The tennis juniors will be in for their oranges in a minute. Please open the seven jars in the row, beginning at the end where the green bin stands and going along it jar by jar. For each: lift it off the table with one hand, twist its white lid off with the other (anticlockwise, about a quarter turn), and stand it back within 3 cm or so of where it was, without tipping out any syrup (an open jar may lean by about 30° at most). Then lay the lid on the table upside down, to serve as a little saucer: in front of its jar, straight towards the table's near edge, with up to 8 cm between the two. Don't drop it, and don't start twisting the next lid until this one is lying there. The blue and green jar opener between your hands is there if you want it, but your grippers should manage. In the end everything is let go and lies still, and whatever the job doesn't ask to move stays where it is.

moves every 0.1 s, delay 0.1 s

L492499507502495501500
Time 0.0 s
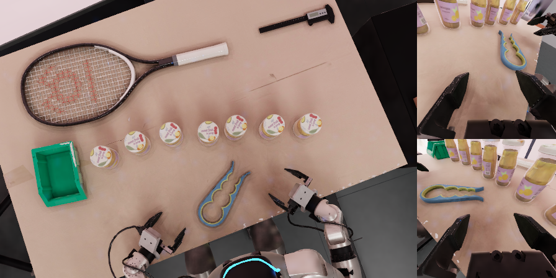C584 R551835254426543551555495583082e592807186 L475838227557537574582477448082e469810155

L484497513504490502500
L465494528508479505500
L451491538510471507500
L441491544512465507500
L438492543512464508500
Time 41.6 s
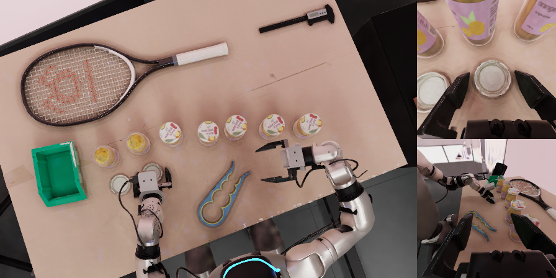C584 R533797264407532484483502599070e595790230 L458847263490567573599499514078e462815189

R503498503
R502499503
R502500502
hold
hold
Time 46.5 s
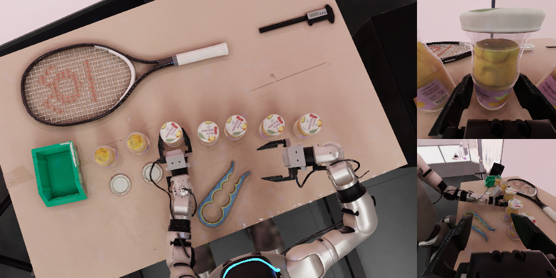C584 R532798264406532488489503599070e595789230 L473834291480511597598501520060e479820201

R459510477501514493500 L509459483503505499490
R456511472501513492500 L528461472505517499490
R460512474501512493500 L543472463505527499490
R472511480500507494500 L557483453505536499490
R482512485499505495500 L564485448505541498490
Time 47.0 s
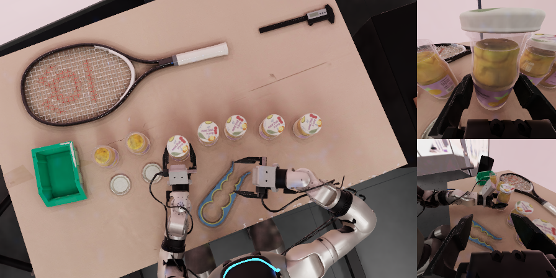C584 R515800255409540506507501600070e595789230 L484828277506514599600501494060e473821189

R492509493498503496500 L561483450506540497490
R496505496 L556483454506537496490
R500503499 L541484468506527496490
L528487478505518497490
L513488490505508497490
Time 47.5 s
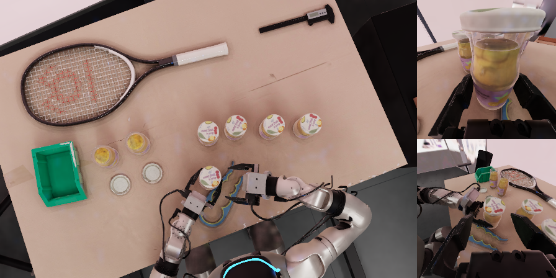C584 R513802254410543508510502599070e593790233 L505827259552513585585499448060e467819178

L505490496504503497490
L501491500504501498490
L500491501504500498490
L499491501503500498490
L499492501503500498490
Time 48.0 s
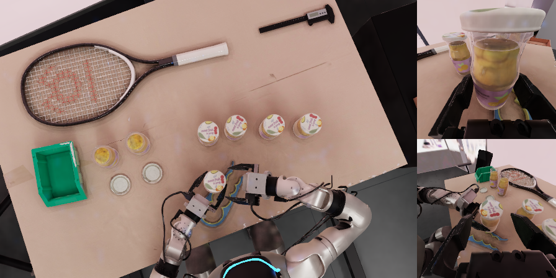C584 R513803253410543508510502599070e593790233 L507826257555511583584499445060e466819177

L499493501
L499494501
L499497501
hold
hold
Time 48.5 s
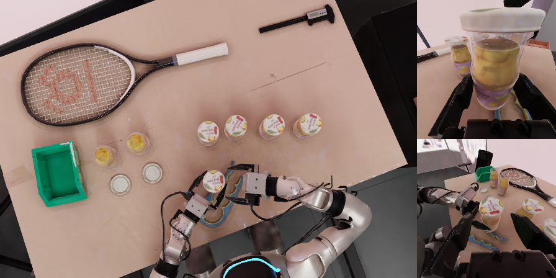C584 R513803253410543508510502599070e592791233 L507824257555509583584499445060e466818177

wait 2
R496502500
R492503501
R483507502
R477511504
R477514505
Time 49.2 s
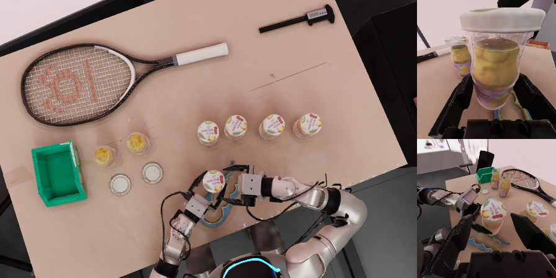C584 R508804253409542506508502600070e589793236 L507824257555508583584499445060e466818177

R480515505
R486511505
R489507503
R495503502501500500473
R498500502501500500473
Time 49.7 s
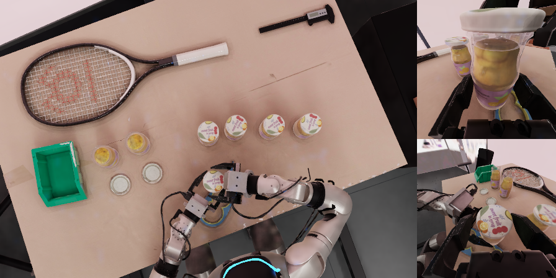C584 R502809255410544508510503599060e583797239 L507824257555508583583499445060e466818177

R499499500501499500485
R499499500501499500486
R499499499501496500486 L500500499500504500490
R500499499501492500486 L501500499500508500490
R500499498501482500490 L502500498500518500490
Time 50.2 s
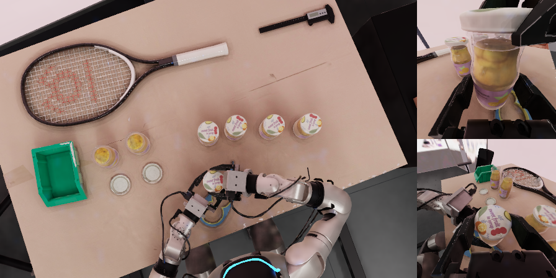C584 R502808255410543506508503600059e582797240 L507824257557508582582499443060e466818178

R500499497500475500490 L503501497500526500490
R500499497500469500490 L502501496500532500490
R500500496500466501490 L503501494499535499490
R500500496501466501490 L502501493499534499490
R501501497500468501490 L502503493498533499490
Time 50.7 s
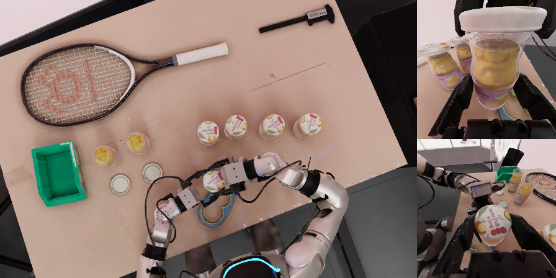C584 R502808253417542465462503593059e578793244 L508823256588509547547501412060e462814190

R502500498501474500490 L501503494498527498490
R501499499501480500490 L500503495498521498490
R500494500501489500490 L499502497498512498490
R499488502501495501490 L498501499498506499490
R499486502 L498501499498502500490
